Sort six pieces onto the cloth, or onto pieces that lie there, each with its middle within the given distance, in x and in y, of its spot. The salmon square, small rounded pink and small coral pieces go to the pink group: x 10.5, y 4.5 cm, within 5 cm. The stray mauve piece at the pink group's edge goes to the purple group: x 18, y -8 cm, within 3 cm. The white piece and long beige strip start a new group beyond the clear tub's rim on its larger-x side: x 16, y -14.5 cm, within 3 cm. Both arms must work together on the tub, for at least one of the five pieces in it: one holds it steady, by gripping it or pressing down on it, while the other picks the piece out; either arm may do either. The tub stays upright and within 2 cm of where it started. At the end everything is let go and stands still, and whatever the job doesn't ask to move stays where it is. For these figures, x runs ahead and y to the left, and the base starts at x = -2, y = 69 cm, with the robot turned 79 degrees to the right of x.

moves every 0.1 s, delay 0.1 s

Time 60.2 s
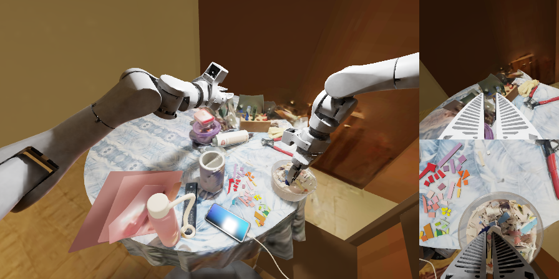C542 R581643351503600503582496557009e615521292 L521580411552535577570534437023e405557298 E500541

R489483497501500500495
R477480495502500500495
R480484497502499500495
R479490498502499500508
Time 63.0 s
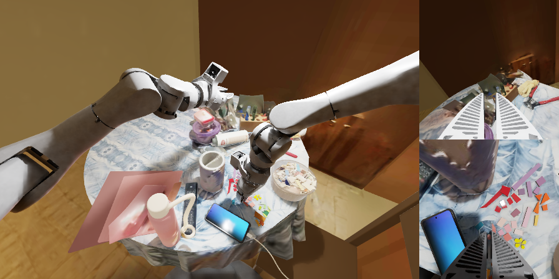C542 R530656336497599511583496556008e601530305 L521580411552535577570534437023e405557298 E500541

R501506502e501508499
R501506502e502508499
R501505501
R501503501
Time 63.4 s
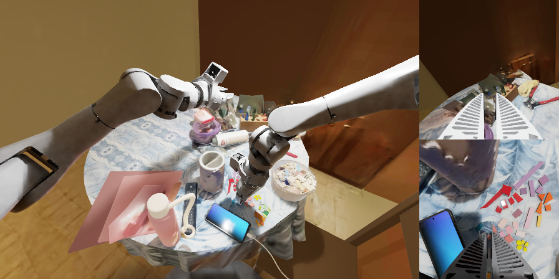C542 R530658336497599511583496556008e601531305 L521580411552535577570534437023e405557298 E500541

R501500502
R500499503
R500499503
R500499503
R500499502
hold
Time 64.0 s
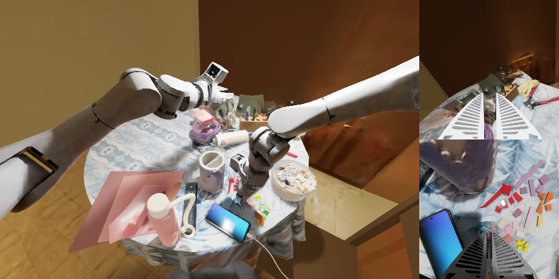C542 R530659336497599511583496556008e601532305 L521580411552535577570534437023e405557298 E500541

hold
R500494500500499500514
R500488500500500500514
R501485507500507500509
